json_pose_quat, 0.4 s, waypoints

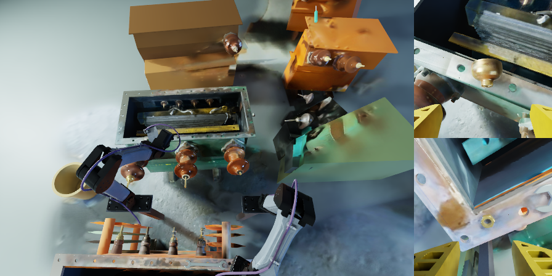R -252 -189 868, 1 0 -100, 47 88 1, 42. L 317 232 817, 63 32 -71, 44 -90 -1, 72. Camera -145 -42 1767, 45 0 -89, 1 -100 1
{"right": {"position": [-0.252, -0.189, 0.868], "rotation": [0.007, 0.242, 0.970, 0.002], "gripper": 0.042}, "left": {"position": [0.317, 0.232, 0.817], "rotation": [0.091, -0.900, -0.208, -0.372], "gripper": 0.072}}

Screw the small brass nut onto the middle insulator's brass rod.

{"right": {"position": [-0.257, -0.185, 0.849], "rotation": [-0.008, 0.345, 0.938, 0.002], "gripper": 0.041}, "left": {"position": [0.337, 0.233, 0.804], "rotation": [0.081, -0.900, -0.207, -0.374], "gripper": 0.073}}
